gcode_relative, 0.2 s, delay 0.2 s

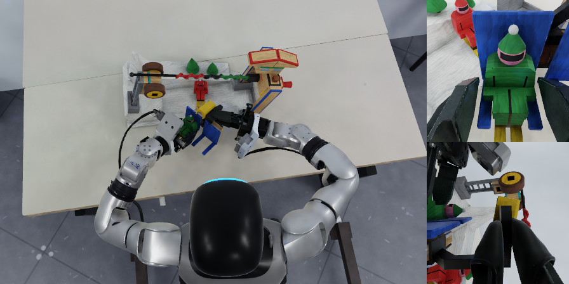R 310 16 164, 25 96 12, 21 -17 96, 8. L 316 94 79, 63 -60 -50, -68 -73 3, 52. Camera -32 36 1013, 31 -1 -95, -4 -100 0

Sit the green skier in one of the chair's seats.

T1 G91 G1 X0.0 Y0.0 Z0.0 A0.0 B0.0 C0.0 S0.0
T2 G91 G1 X-8.7 Y8.9 Z6.6 A0.1 B0.1 C0.1 S52.1
